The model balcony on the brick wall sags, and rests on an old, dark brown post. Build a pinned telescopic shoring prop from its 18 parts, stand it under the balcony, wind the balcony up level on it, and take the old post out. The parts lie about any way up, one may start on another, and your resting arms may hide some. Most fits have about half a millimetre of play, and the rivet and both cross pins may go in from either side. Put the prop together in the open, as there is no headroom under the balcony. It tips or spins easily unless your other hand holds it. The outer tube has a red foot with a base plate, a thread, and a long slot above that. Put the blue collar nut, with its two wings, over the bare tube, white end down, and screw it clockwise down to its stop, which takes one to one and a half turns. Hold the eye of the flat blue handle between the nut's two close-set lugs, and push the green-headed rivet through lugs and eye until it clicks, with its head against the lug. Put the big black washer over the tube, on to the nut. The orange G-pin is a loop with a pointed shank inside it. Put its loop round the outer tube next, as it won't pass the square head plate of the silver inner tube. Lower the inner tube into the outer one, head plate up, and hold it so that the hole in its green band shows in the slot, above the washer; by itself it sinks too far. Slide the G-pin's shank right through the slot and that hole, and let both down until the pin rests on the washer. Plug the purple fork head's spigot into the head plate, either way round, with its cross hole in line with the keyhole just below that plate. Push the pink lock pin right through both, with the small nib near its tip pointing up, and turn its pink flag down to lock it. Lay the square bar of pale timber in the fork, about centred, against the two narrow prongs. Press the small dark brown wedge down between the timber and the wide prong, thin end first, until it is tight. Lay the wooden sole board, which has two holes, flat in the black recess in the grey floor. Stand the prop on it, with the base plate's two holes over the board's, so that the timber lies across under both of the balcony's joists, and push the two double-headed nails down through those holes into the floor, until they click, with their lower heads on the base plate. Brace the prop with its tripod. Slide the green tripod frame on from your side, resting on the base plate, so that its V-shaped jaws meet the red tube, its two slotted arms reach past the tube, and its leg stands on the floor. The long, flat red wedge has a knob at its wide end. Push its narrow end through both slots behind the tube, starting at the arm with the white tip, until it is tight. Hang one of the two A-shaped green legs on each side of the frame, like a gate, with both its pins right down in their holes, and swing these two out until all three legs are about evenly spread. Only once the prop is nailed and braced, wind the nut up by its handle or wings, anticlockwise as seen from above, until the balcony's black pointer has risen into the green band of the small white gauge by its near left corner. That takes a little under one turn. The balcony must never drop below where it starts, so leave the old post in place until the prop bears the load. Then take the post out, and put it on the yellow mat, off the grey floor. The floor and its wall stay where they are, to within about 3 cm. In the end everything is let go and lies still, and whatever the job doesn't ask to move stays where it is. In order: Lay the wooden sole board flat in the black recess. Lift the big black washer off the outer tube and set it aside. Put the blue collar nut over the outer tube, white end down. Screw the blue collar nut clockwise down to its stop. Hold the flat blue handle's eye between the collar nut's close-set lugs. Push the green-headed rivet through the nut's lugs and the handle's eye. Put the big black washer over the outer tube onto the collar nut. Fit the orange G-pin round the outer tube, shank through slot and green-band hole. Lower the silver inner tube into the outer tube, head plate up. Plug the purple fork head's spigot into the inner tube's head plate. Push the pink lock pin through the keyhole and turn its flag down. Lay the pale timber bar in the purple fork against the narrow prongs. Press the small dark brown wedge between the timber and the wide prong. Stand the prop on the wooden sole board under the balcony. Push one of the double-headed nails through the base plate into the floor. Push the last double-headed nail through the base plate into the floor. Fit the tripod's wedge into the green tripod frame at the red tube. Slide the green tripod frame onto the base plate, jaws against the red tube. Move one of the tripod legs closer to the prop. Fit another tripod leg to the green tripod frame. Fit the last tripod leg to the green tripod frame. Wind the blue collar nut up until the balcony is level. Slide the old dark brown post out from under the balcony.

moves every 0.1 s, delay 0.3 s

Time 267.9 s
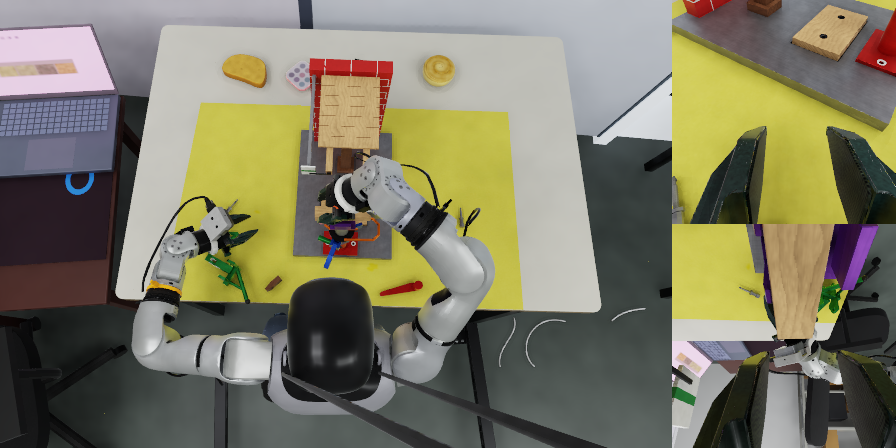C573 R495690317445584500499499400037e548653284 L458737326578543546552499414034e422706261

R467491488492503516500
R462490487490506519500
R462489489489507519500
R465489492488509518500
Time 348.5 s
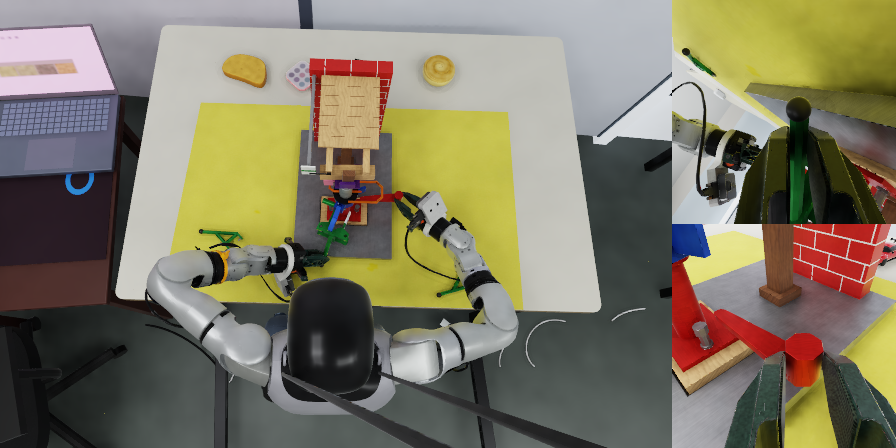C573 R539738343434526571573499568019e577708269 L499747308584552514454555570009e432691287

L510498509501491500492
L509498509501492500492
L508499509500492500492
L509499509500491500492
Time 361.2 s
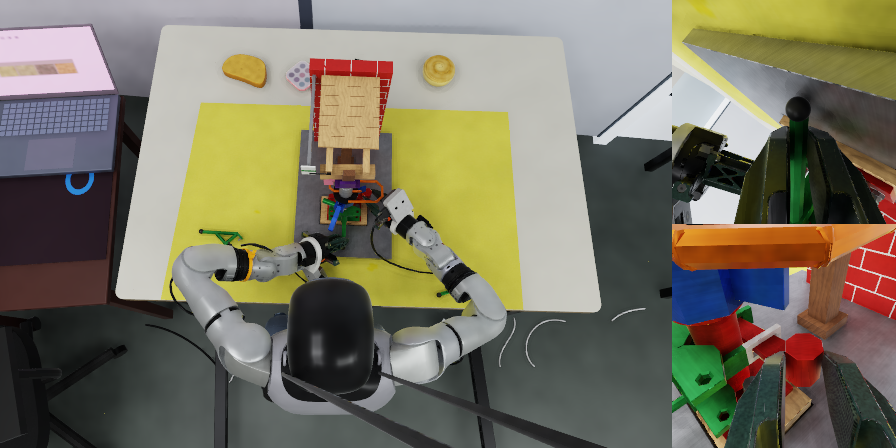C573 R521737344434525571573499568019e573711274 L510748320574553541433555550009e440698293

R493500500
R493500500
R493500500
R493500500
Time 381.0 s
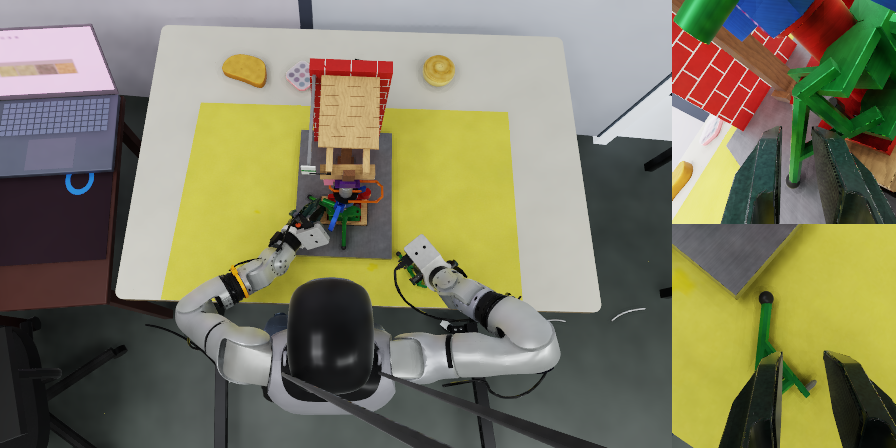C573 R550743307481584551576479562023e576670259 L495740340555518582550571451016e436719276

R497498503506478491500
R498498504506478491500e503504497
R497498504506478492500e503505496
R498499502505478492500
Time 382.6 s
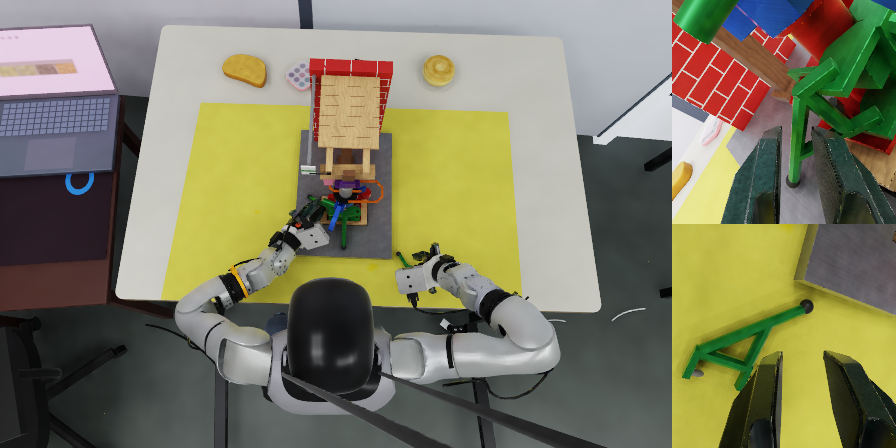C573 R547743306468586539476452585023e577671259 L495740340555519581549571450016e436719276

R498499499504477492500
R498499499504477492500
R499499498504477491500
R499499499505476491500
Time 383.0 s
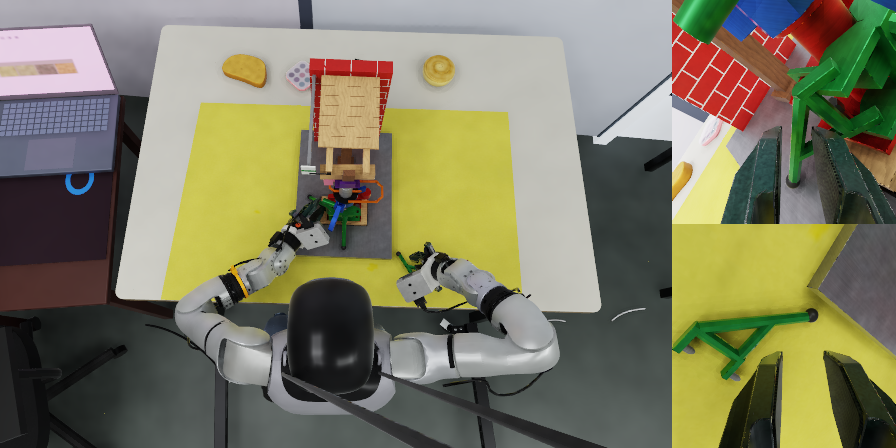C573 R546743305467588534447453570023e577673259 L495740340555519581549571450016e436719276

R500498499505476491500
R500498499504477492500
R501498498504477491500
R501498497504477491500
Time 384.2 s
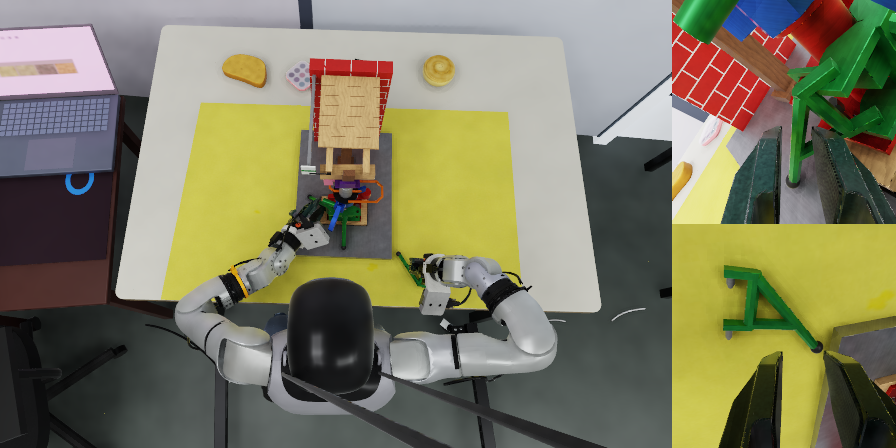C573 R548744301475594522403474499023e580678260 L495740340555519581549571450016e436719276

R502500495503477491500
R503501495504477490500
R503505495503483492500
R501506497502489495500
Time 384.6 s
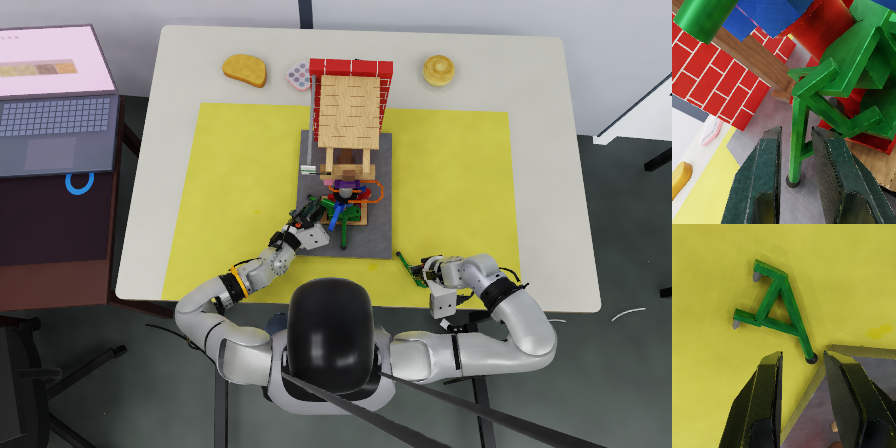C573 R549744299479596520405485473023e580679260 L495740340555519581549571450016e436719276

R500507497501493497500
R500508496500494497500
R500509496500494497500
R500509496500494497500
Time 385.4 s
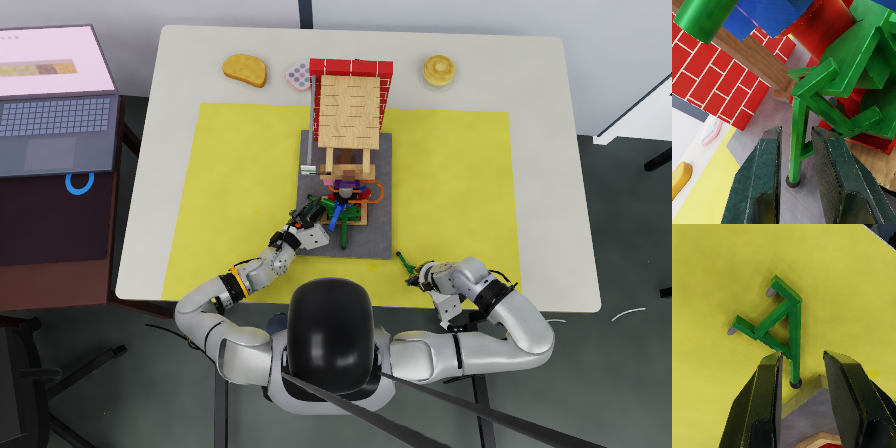C573 R549748297484597519414496449023e581683261 L495740340555519581549571450016e436719276

R501501499
hold
hold
hold
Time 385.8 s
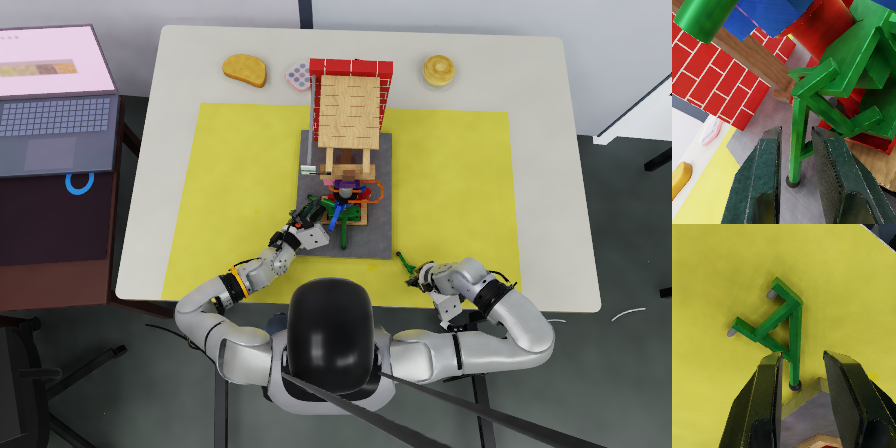C573 R549748297484597519414496449023e581683262 L495740340555519581549571450016e436719276

hold
hold
hold
hold
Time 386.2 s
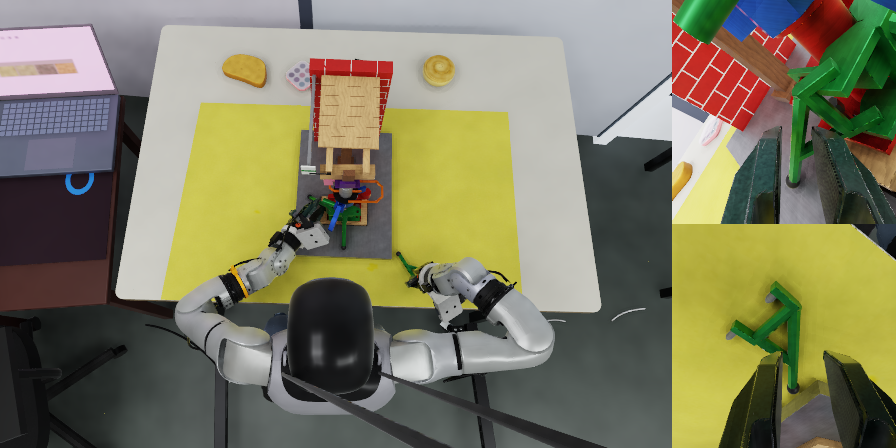C573 R549748296484597518415496448023e581683262 L495740340555519581549571450016e435719276

R500507504501500500492 L496498495
R499513507502500500492 L493497490
R500511506502500499495 L494496490
R502507504 L496493491
R501505503 L494493491
R500505502 L493494491
R501504501 L495494492
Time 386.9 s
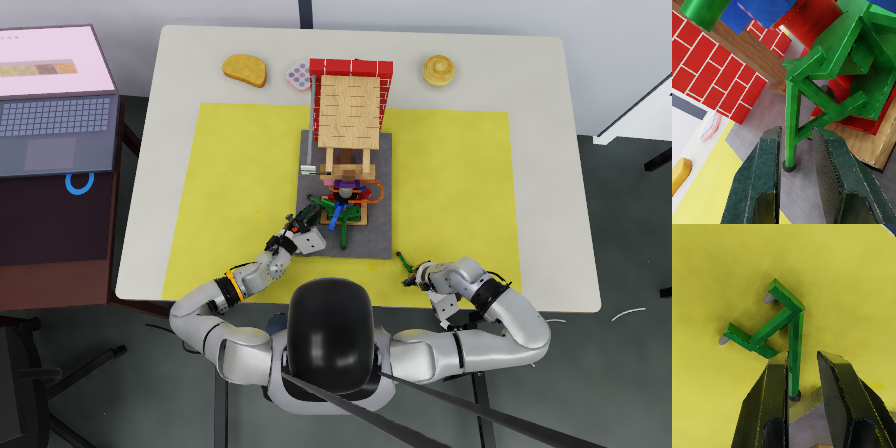C573 R548752298483597520415496448016e581687263 L493740337555520581548572449017e433718274

R500504501 L496494493
R500503501 L497495494
R499505501 L498495496
R500506502 L500496498
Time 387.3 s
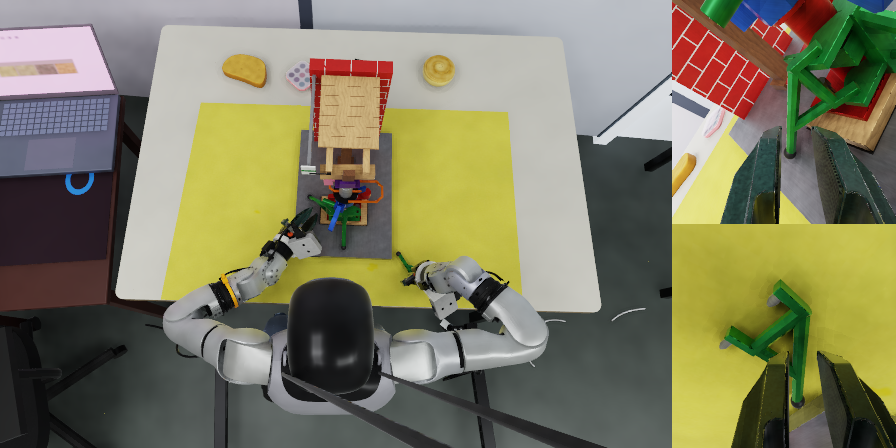C573 R548753299484597520415497448016e581690264 L491740334555520581548572450017e431716272

R499505502 L500497499
R501502501 L500497500
L500497500
L500497500
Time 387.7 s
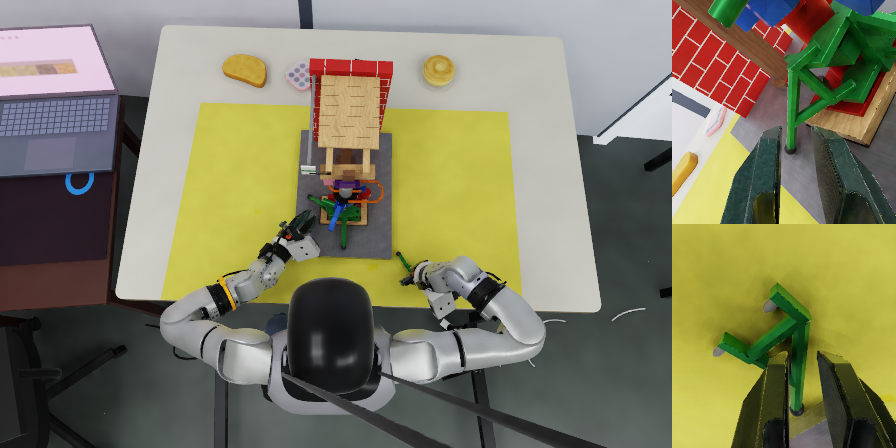C573 R548755299484597520415497448016e581692264 L490739333555520581548572450017e430716271

L500498499
hold
hold
hold
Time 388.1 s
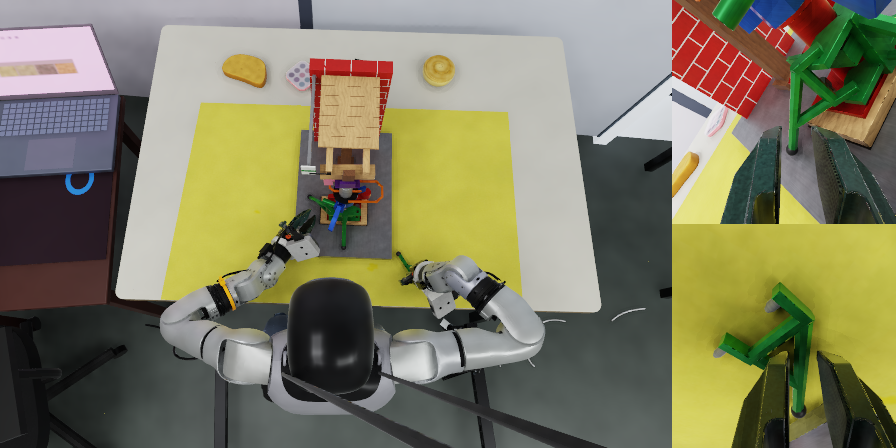C573 R548755300484597520415497448015e581692264 L490739333555519581549572450017e430716271

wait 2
R501500498
R501500498500500500485
R501500499500500500485
R499500499500500501493
R499500499500500501493
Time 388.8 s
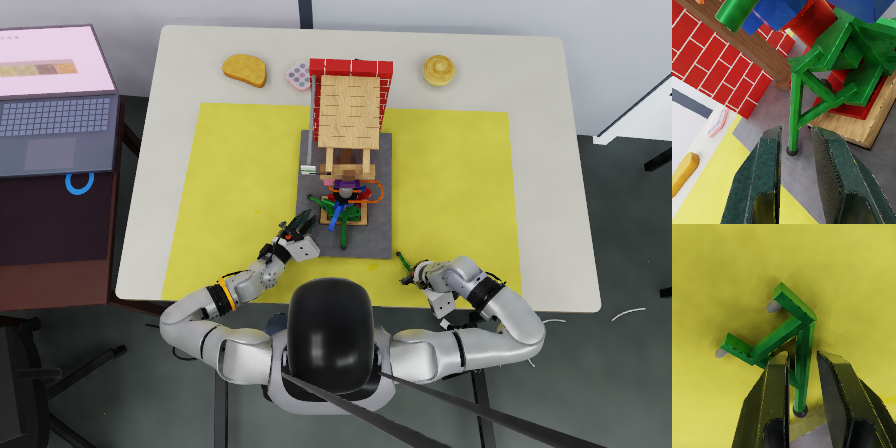C573 R548755300484597521415497448015e581692264 L490738333555518581549572450017e430716271

R499500499500500500493
hold
hold
hold
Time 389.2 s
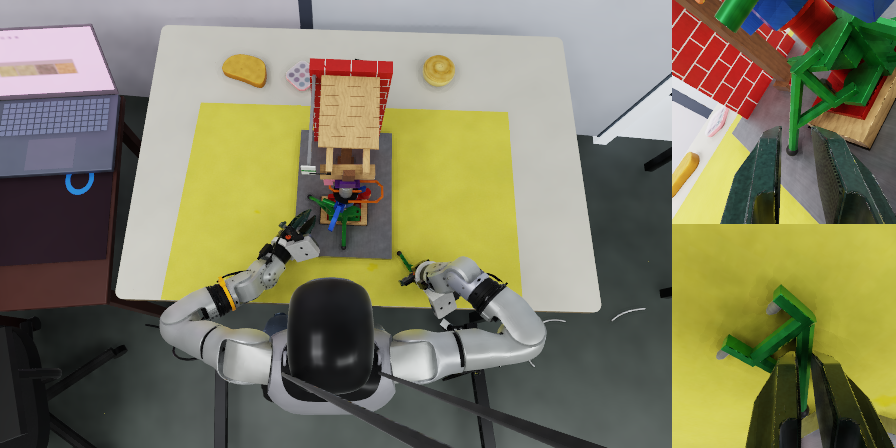C573 R549755300485596522414498449008e581691264 L490738333555519581549572450017e430716270

hold
R498487500500500502493
R498473501499501503493
R494466507499507508493
R490468512498512514493
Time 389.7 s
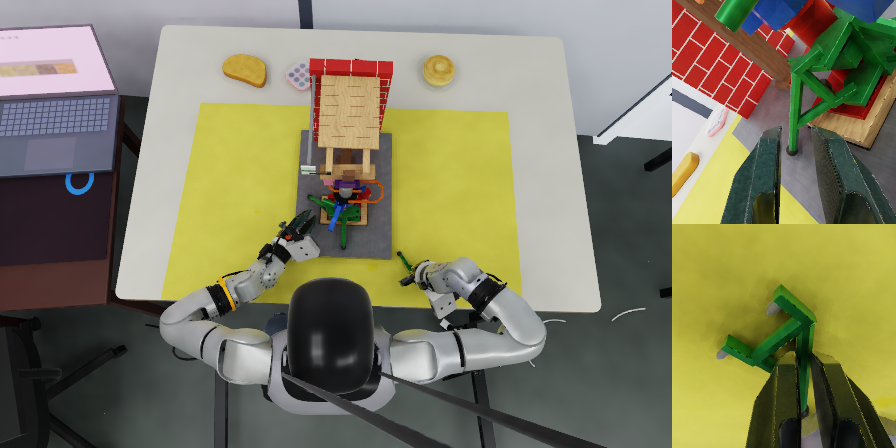C573 R549755299485597521414498449008e581691264 L490738333555518581549572450017e430716270

R490477514496515518493
R492483517496517518493
R492489517496517518493
R491491517497517518493
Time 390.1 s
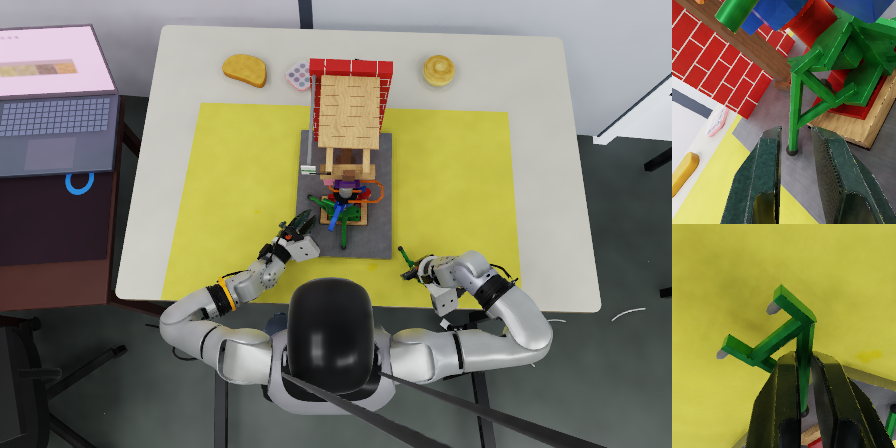C573 R547746301477595519411488455008e581685263 L490738333555518581549572450017e430716270

R492493517497517518493
R491493518497517518493
R491494518496517519493
R492494517496517519493
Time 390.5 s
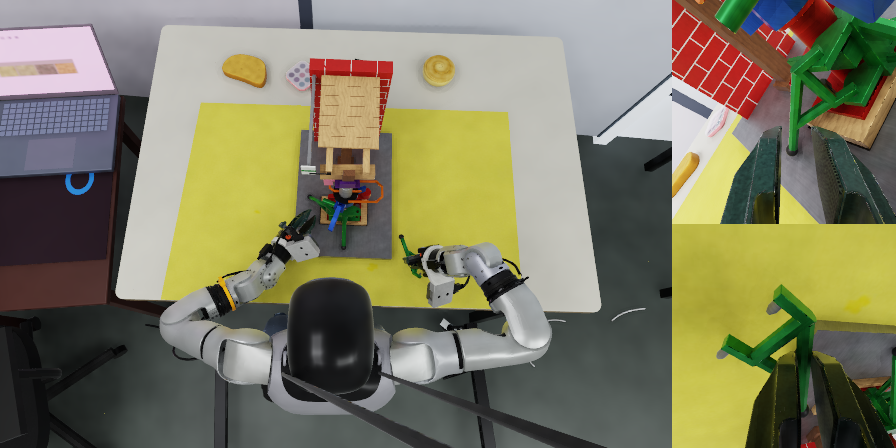C573 R544742305463591520409468474008e581686264 L490738333555518581549572450017e430716270

R493494518497518518493
R493494518497518518493
R492495519497518518493
R492494519497518518493
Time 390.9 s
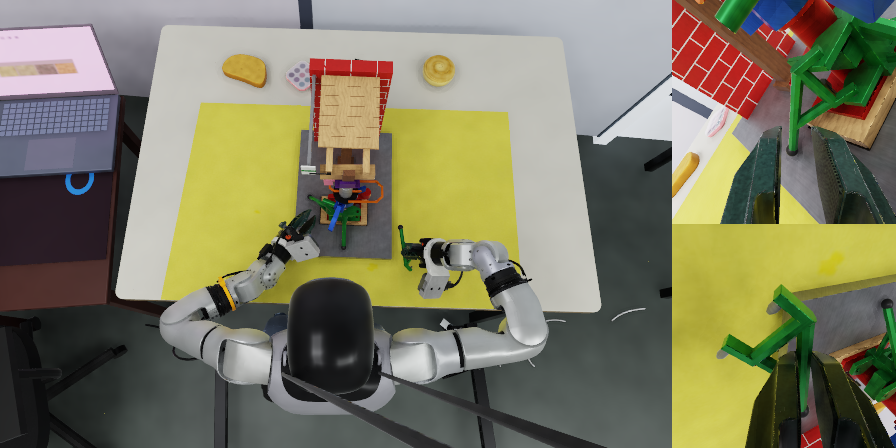C573 R541741310448583523415448494008e581689265 L490738333555518581549572450017e430716270

R493494519497518518493
R493494519496518518493
R493494520497517518493
R494494519497517518493
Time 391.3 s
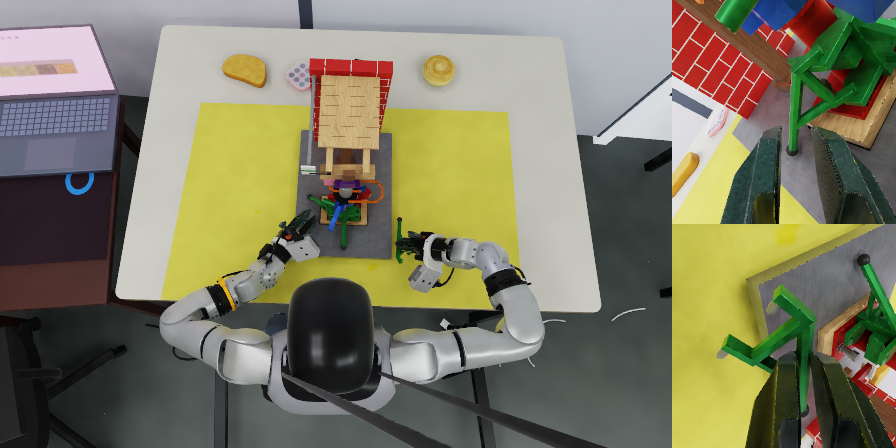C573 R538741314439574529426434510008e581692265 L490738333555518581549572450017e430716270

R495495519496518518493
R494494520496518518493
R494493520497518518493
R495493519497518518493
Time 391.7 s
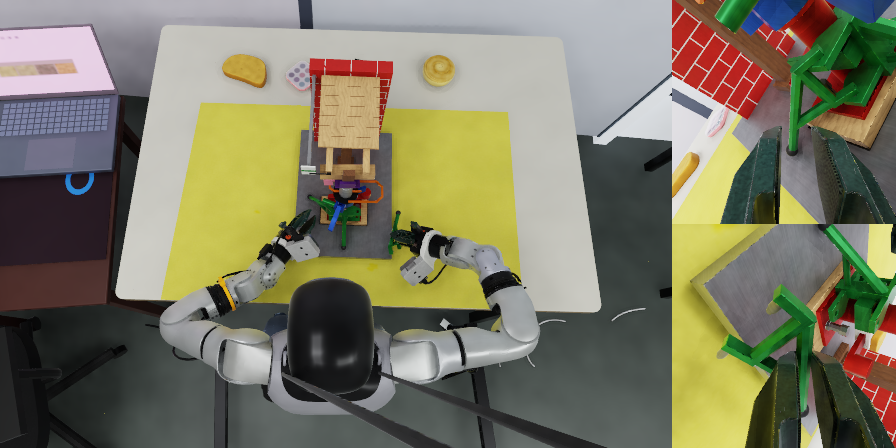C573 R534740320431561539447421529008e581697265 L490738333555518581549572450017e430716270

R495493519497518518493
R493491519497517518493
R494492519497517518493
R494492518497517518493
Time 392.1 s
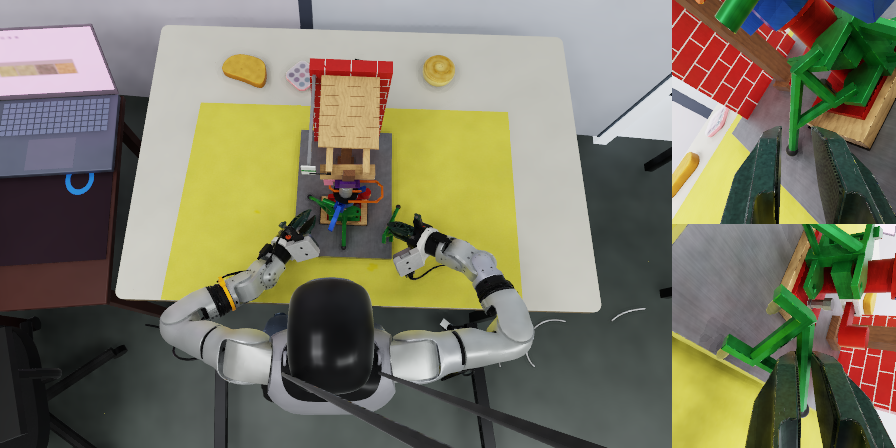C573 R532740326429549550472414543008e580701265 L490738333555518581549572450017e430716270

R494492518497517518493
R494492519497517518493
R495491519497517518493
R495492518497517517493
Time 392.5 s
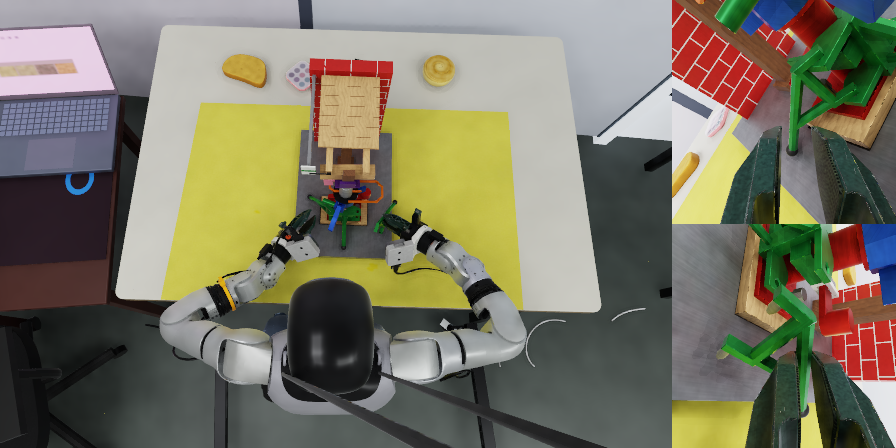C573 R530739330430539560495414550008e579706264 L490738333555518581549572450017e430716270

R498493513499512511493e493514499
R498493511499510510493
R499492511499510509493
R497492511499510510493
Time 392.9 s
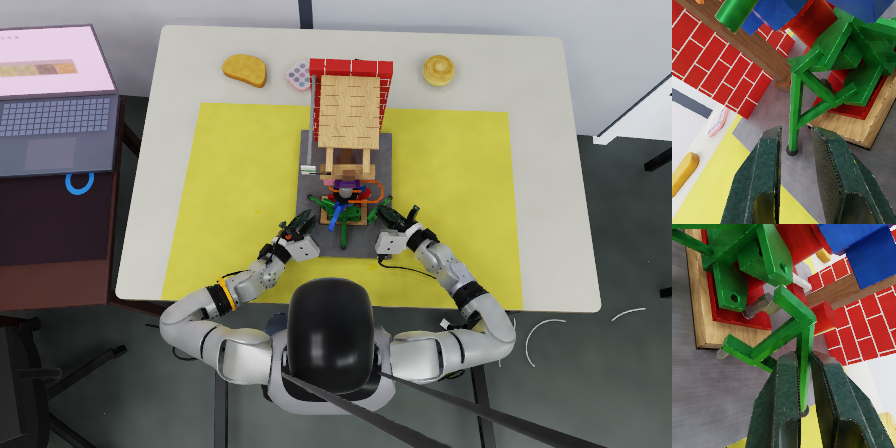C573 R527738336437528572526419553008e576712264 L490738333555518581549572450017e430716270

R499493509500507507493
R497494507500506507493
R495493505500506507493
R493493504500507508493
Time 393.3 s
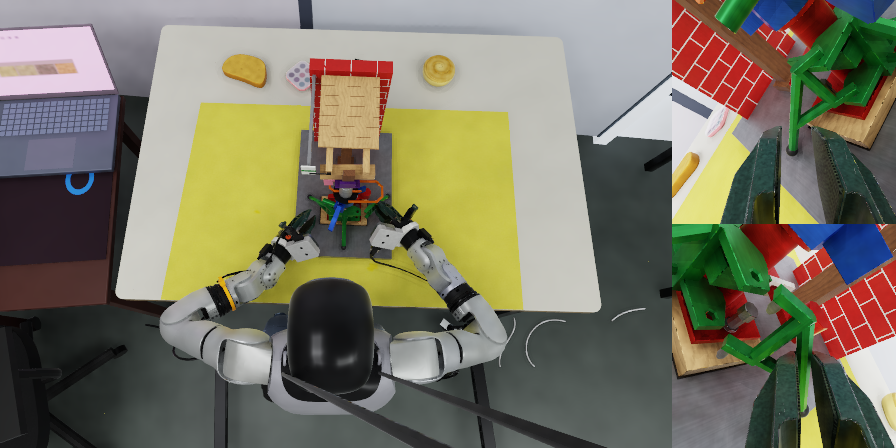C573 R526738339443524578539425552008e574716264 L490738333555518581549572450017e430716270

R494494503501505505493
R497495502501503503493
R499496501
R498495501
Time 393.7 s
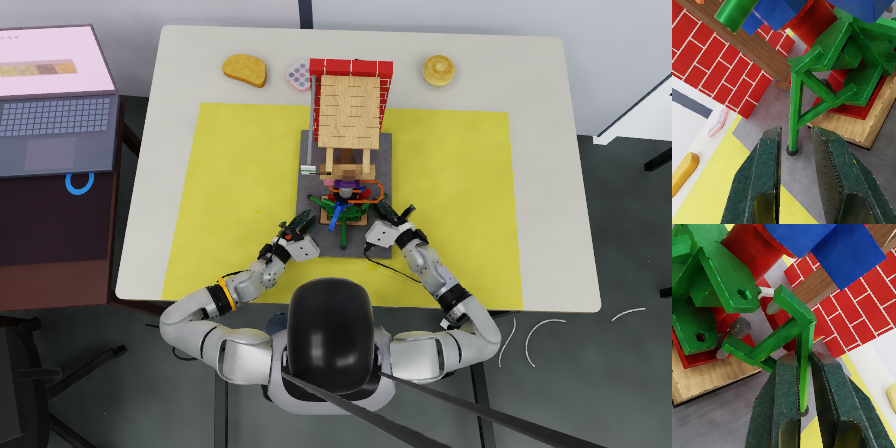C573 R524737340446521582549429550008e572719264 L490738333555518581549572450017e430716270

R499495501
R498495501
R499496501
R500497501
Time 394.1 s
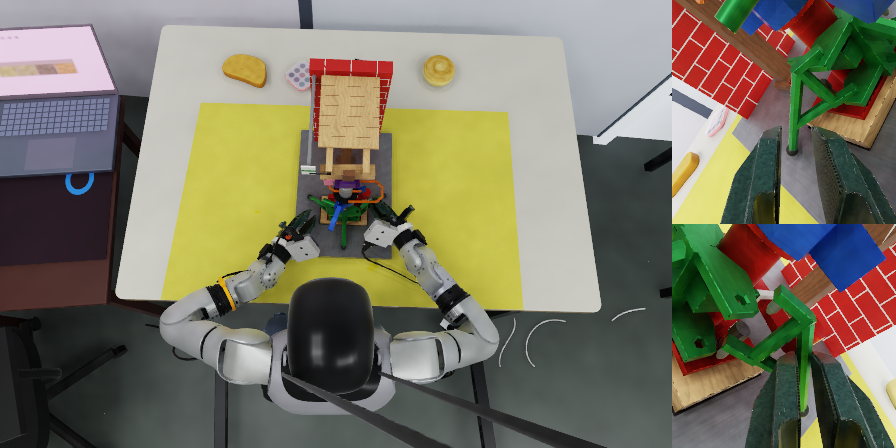C573 R524738340448521583550429550008e572720264 L490738333555518581549572450017e430716270

R500497501
R500498501
hold
hold
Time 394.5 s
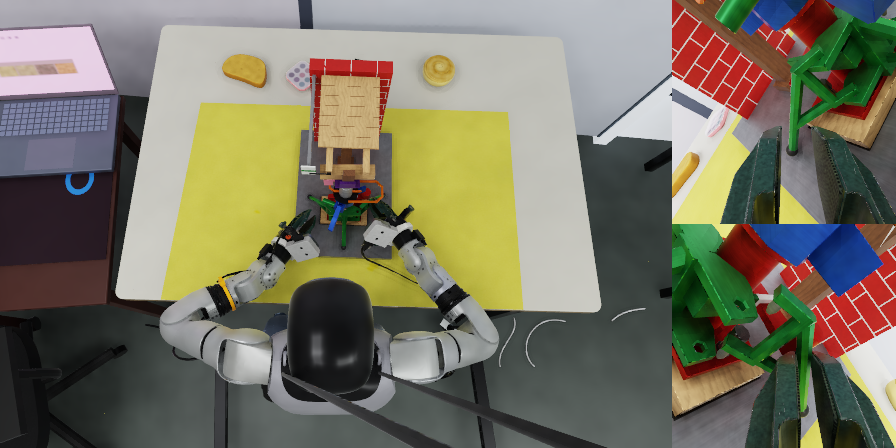C573 R523737340448520583551429549008e572720264 L490738333555518581549572450017e430716270

hold
R498500499
R496501497
R494502495501501500493
R494503494
R496505495
R498504497
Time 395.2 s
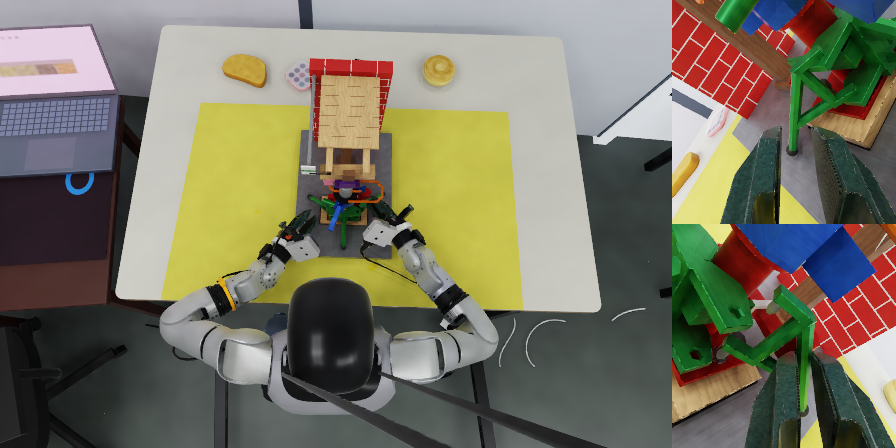C573 R523736341448519583552429549008e571720264 L490738333555518581549572450017e430716270

R498503498
R499503498
R499503498
R499502498
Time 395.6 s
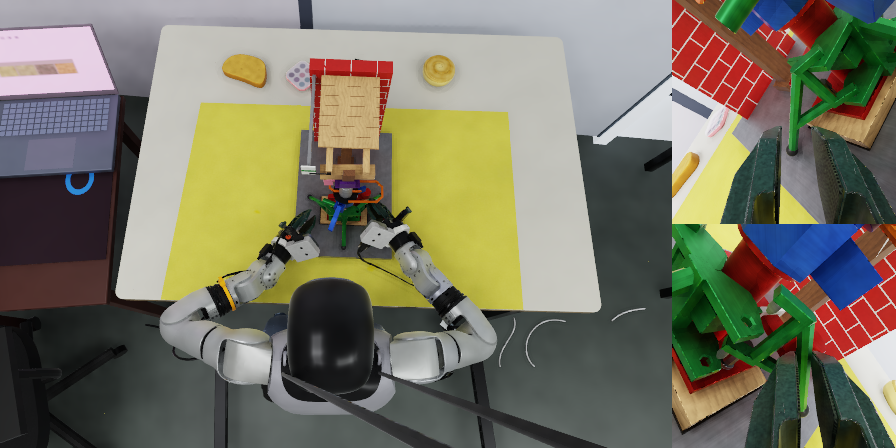C573 R522736340448518584553429547008e571721264 L490738333555518581549572450017e430716270

R499502498
hold
hold
hold
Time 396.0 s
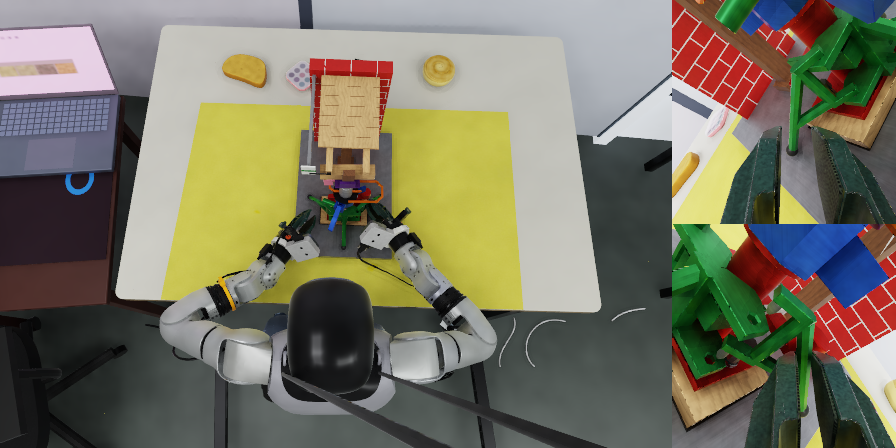C573 R522737339448518584552429548008e571721264 L490738333555518581549572450017e430716270

hold
R500502500
R500505500
R500507500
R501510501
R501510501
R502510500
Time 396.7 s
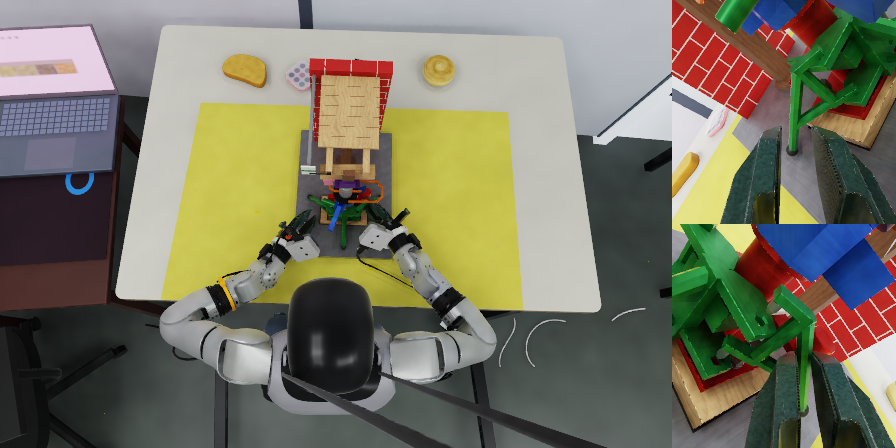C573 R521738339448518583552429548008e571721264 L490738333555518581549572450017e430716270

R501509500
R501507500
R501503500
R501503500
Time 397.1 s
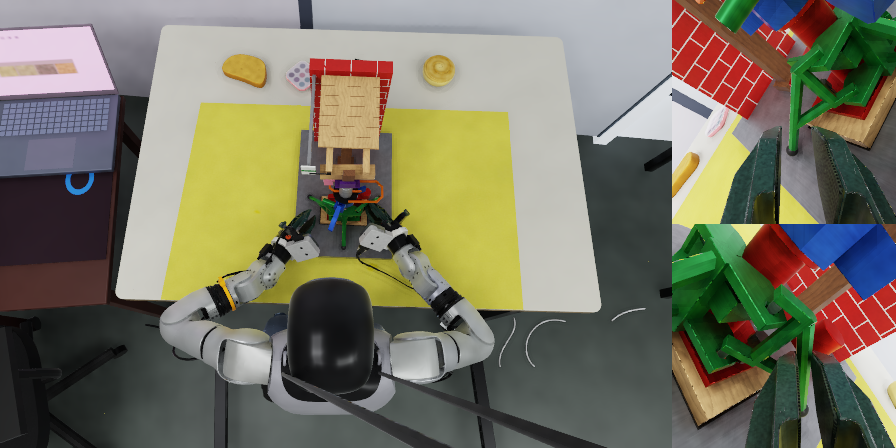C573 R521740339448517584552429547008e570722264 L490738333555518581549572450017e430716270

R501503500
R501503500
R501503500
R501503500
R501503500
R501502500
R501502500
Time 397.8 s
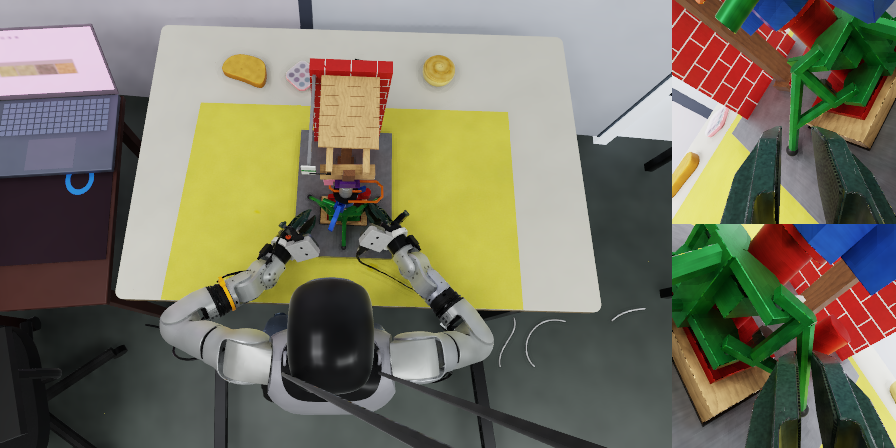C573 R521740339448517584552429547008e570722263 L490738333555518581549572450017e430716270

R501502500
R501502500
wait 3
R501500501
hold
R501499501500500500514
R501498501500500500510
R500497501501499500506
hold
hold
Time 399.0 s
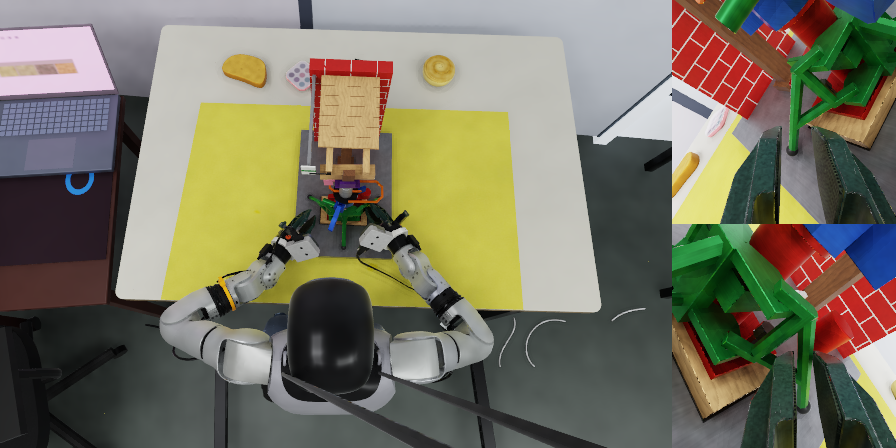C573 R522741339449518584552429547013e570722264 L490738333555518581549572450017e430716270

hold
R499498499
hold
hold
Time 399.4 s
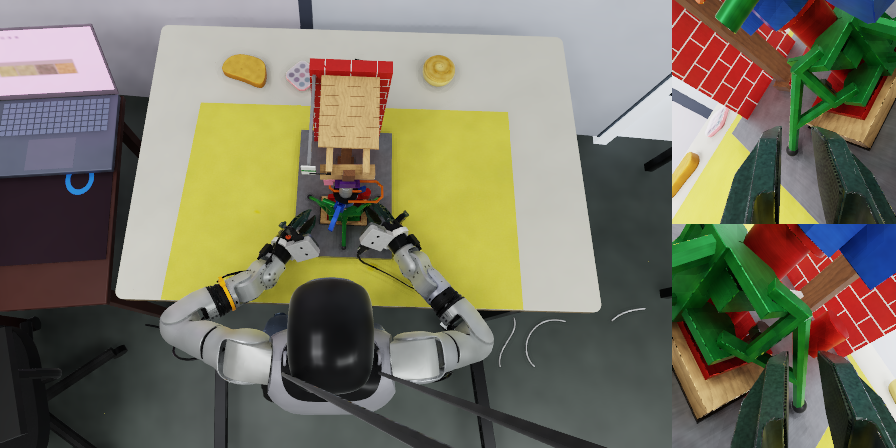C573 R522740340448518584552429547016e570722264 L490738333555518581549572450017e430715271

hold
R502498496 L501485498496502498484
R504497492 L502471496492504496484
R505497490 L503463494490505495495
R505492490 L505461493490506493500
R507488488503501502500 L504460493489506493500
R507487488503501502500 L504463494489506494500
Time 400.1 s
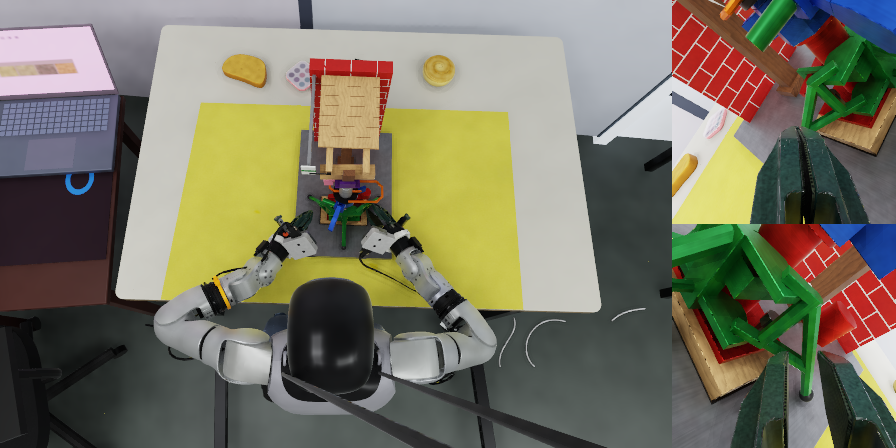C573 R523742338448520583550429549016e571721263 L490734332557521580549569447000e428713271

R510485482504500502500 L504471492487507493500
R515483475504500502500 L504479490485508492500
R510485482504500502500 L503498490483509491500
R501485494504499503500 L504512491483509490500
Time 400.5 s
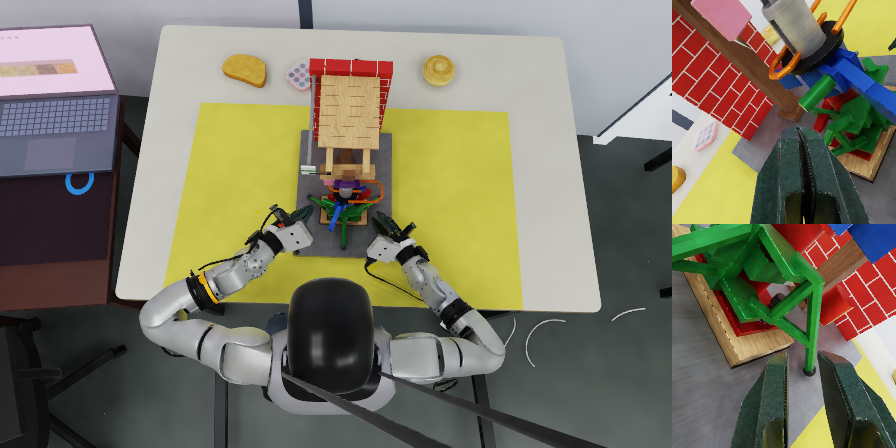C573 R526742332449522583550429550016e574718257 L491719330565527571549557434000e425704272

R497488502504500503500 L503523495486507492500
R499492502503500502500 L503523496489506494500
R499493502503500502500 L503522497491505496500
R500494502503500502500 L501519499494504497500
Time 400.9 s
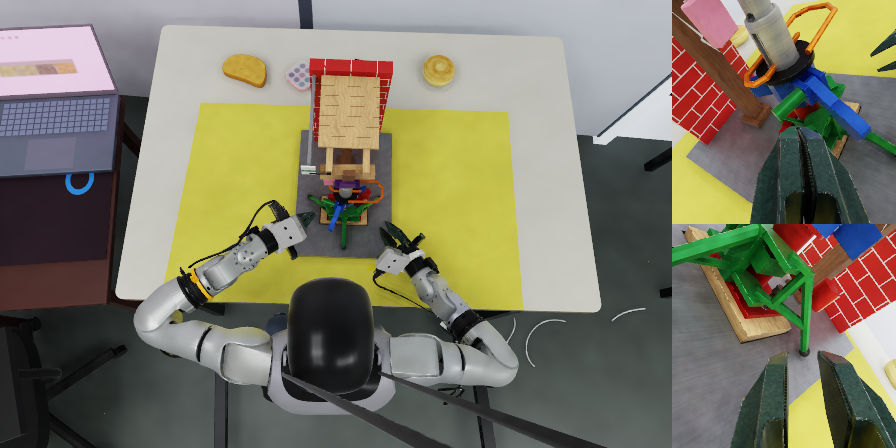C573 R530740326448521583550429550016e577714252 L493720326575533558546537419000e424702271

R500496502 L500512500496502498500
R501498501 L503507503
L506503504
L507503505
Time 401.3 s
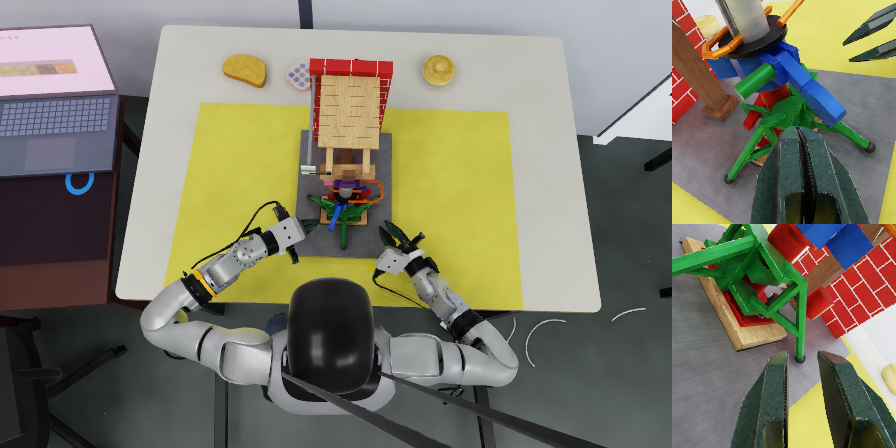C573 R529738326447519583551429548016e577714252 L494727324580534549543524413000e425706271

L505503506
L505503506
L505502506
L504502505500500501500
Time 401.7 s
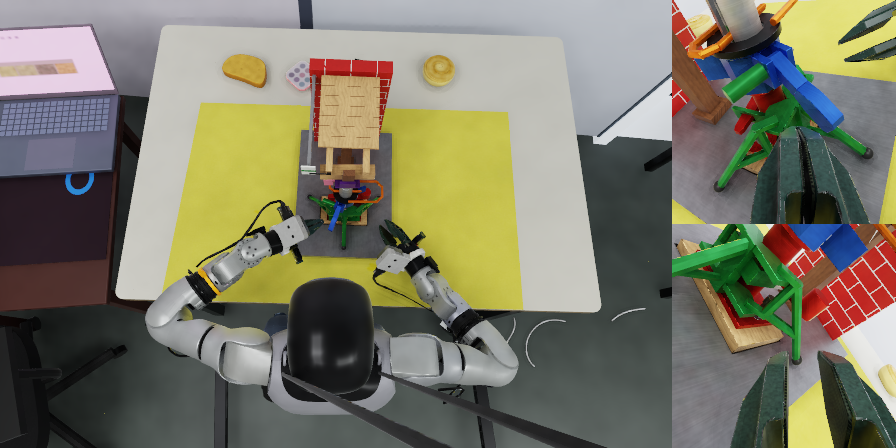C573 R529737327448518583551429548016e577714252 L497728325581534548542522412000e426708272

L502502504
L499502503
L499501502
L499500502
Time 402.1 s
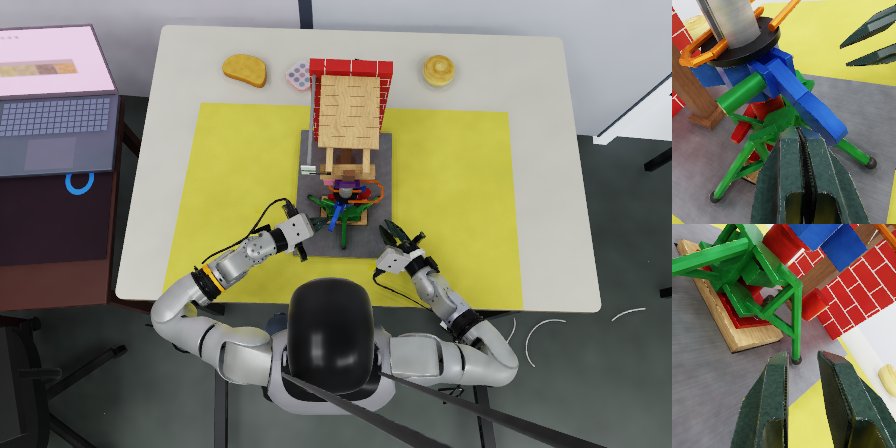C573 R529737327448518583552429548016e577714252 L499729326581534548542522412000e428709274

L499500502
L499499502
hold
hold
hold
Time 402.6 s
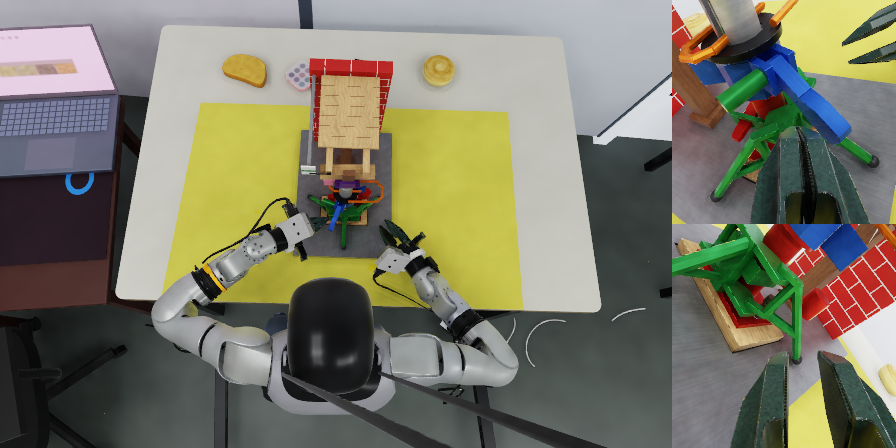C573 R530738326448518583552429548016e577714252 L499729326581534548542522412000e428709274

hold
L508500495
L516500490
L524499487
L526500488
L527500492
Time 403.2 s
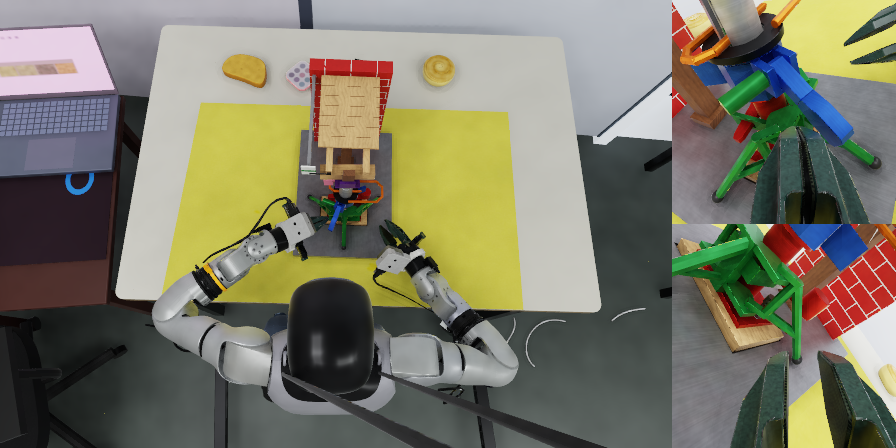C573 R530738326448518583552429548016e577714252 L499729326581534548543523412000e428709275

L527501495
L517502496
L515503499
L514503501
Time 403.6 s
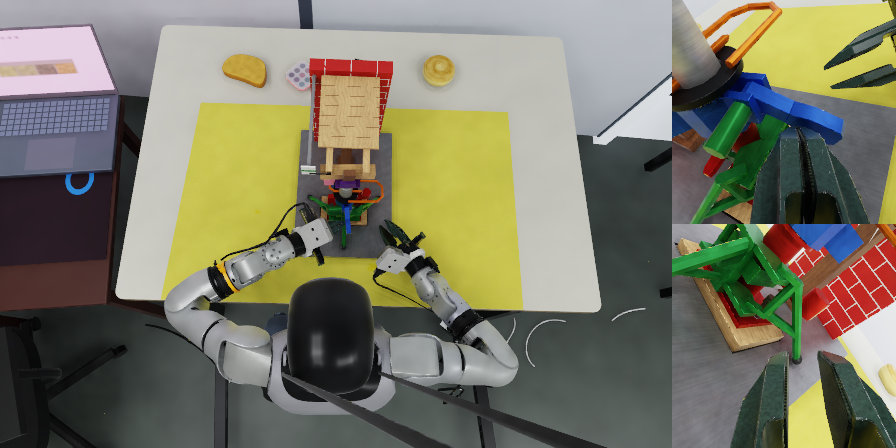C573 R530738326448518583552429548016e577714252 L509728324581534549543524413000e433713279

L516502503
L509502502
L508502502
L507502502
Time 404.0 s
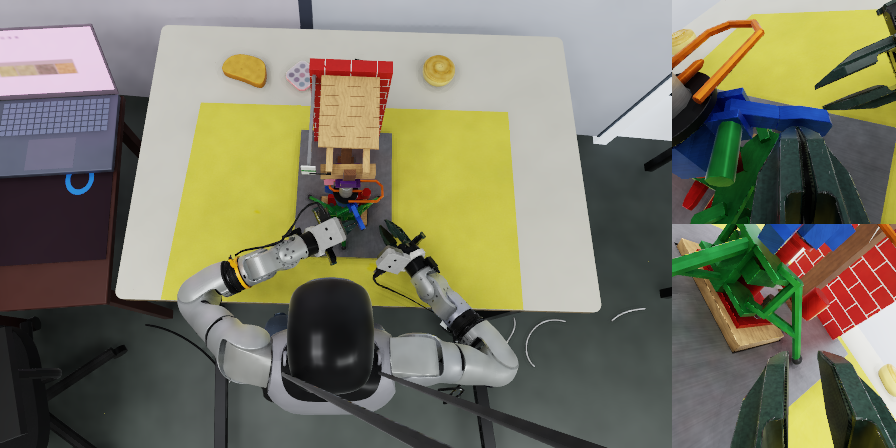C573 R530738326448518583552429548016e577714252 L514728324581534548542524413000e437715283

L509501503
L508501503
L508500503
L508500503
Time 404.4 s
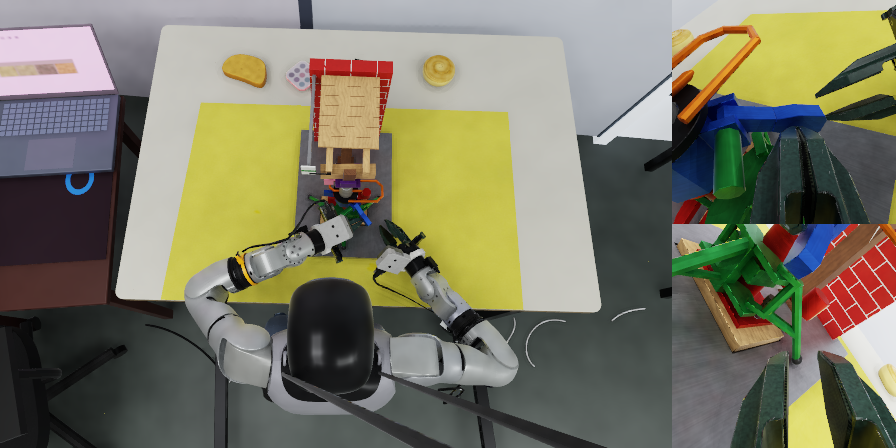C573 R530738326448518583552429548016e577714252 L518728325581534548542524412000e440715285

L506500502
L504500501
hold
hold
